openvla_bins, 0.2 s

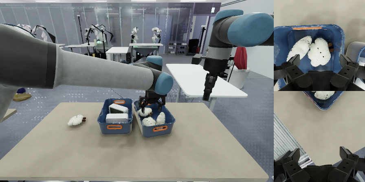R 296 15 538, 0 90 44, 52 -38 76, 85. L 82 114 717, 0 90 44, -98 8 -17, 85. Camera 558, 0 -90 -44

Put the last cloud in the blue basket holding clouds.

128 128 128 128 128 128 254 128 128 128 128 128 128 255
